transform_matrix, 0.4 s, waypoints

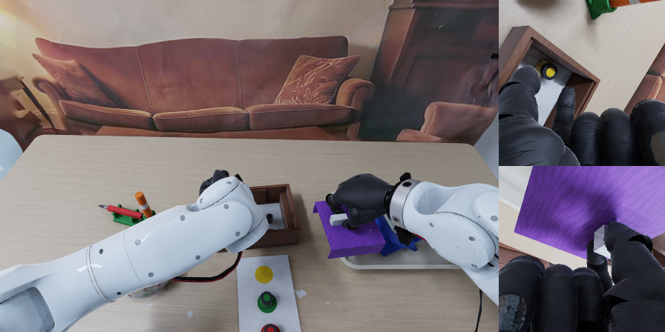R 420 -205 169, -13 49 -86, -99 -13 7, 12, tips 14 -136 185, 8 -159 187, -6 -136 119, 4 -134 105, 26 -135 103. L 473 70 114, -13 24 -96, 99 -1 -13, 37, tips 11 129 194, 16 177 191, -1 143 106, 14 142 90, 39 133 86. Camera 89 -14 686, 69 0 -73, -1 -100 -1
right matrix: 0.079 -0.988 -0.131 0.420 -0.862 -0.134 0.490 -0.205 -0.501 0.074 -0.862 0.169; gripper: 0.012; thumb: 0.014 -0.136 0.185; index: 0.008 -0.159 0.187; middle: -0.006 -0.136 0.119; ring: 0.004 -0.134 0.105; little: 0.026 -0.135 0.103
left matrix: 0.040 0.991 -0.126 0.473 0.970 -0.008 0.242 0.070 0.239 -0.132 -0.962 0.114; gripper: 0.037; thumb: 0.011 0.129 0.194; index: 0.016 0.177 0.191; middle: -0.001 0.143 0.106; ring: 0.014 0.142 0.090; little: 0.039 0.133 0.086

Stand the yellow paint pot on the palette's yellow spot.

right matrix: 0.077 -0.988 -0.130 0.420 -0.863 -0.132 0.488 -0.205 -0.500 0.075 -0.863 0.170; gripper: 0.000; thumb: 0.013 -0.136 0.186
left matrix: -0.087 0.985 -0.149 0.503 0.958 0.124 0.260 0.091 0.274 -0.120 -0.954 0.096; gripper: 0.040; thumb: 0.012 0.130 0.194
